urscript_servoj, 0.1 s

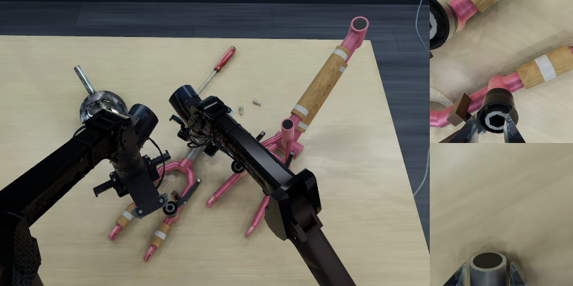R joints 37 151 145 -65 9 68, 473 29 19, 31 7 -95, -50 -84 -22, 34. L joints -25 106 85 -69 0 127, 318 162 80, -3 -2 -100, -50 87 0, 23. Camera -11 -6 849, 50 0 -86, 0 -100 0
servoj([0.6438, 2.6314, 2.5287, -1.1431, 0.1618, 1.1863]) # right
rq_move(155) # right
servoj([-0.4315, 1.8422, 1.4846, -1.1976, 0.0055, 2.2142]) # left
rq_move(189) # left

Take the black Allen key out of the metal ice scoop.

servoj([0.6444, 2.6341, 2.5395, -1.1537, 0.1665, 1.1813]) # right
servoj([-0.3642, 1.9024, 1.6716, -1.3239, 0.0019, 2.2558]) # left
rq_move(159) # left
